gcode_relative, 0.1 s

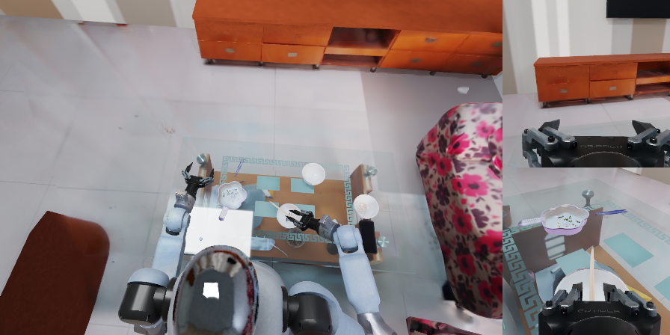R 364 -219 80, 42 67 -61, 85 -53 0, 30. L 540 198 166, 96 -17 -24, -17 -98 -1, 103. Camera 46 -43 1226, 43 1 -90, 8 -100 2

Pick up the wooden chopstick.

T1 G91 G1 X-0.7 Y0.5 Z-5.2 A0.0 B0.0 C0.0 S29.6
